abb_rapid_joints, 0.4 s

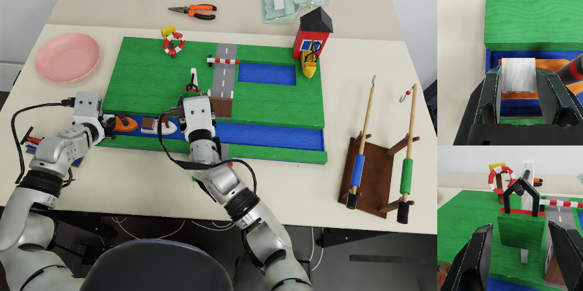R joints -54 -2 34 18 34 19 -35, 435 54 133, 96 27 -9, 27 -96 -2, 47. L joints -48 61 -30 25 -70 41 7, 409 282 40, 73 0 -68, 0 -100 0, 28. Camera 79 -37 660, 42 4 -91, 9 -100 0
T_ROB_R: MoveAbsJ [-53.8,-1.6,33.6,18.5,34.5,18.7,-34.9], vmax, fine, tool0;
T_ROB_R: g_MoveTo 46.5;
T_ROB_L: MoveAbsJ [-48.0,60.6,-30.0,25.0,-69.9,41.2,7.1], vmax, fine, tool0;
T_ROB_L: g_MoveTo 27.9;

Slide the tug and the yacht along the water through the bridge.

T_ROB_R: MoveAbsJ [-33.4,-24.8,30.6,-23.0,44.0,31.1,-32.0], vmax, fine, tool0;
T_ROB_R: g_MoveTo 47.8;
T_ROB_L: MoveAbsJ [-49.8,57.1,-30.0,23.3,-71.0,42.7,12.6], vmax, fine, tool0;
T_ROB_L: g_MoveTo 24.7;
